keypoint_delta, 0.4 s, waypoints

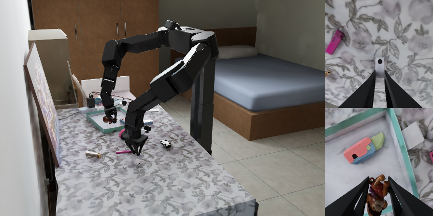R -286 759 1871, 25 97 4, 16 0 -99, 43. L -119 737 1409, 4 100 8, 81 1 -58, 18. Base. Camera 803, 0 34 94, 100 0 0

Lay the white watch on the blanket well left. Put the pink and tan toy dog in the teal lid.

R502523499495498529505500480 L502517495516500488484500509 B500500500
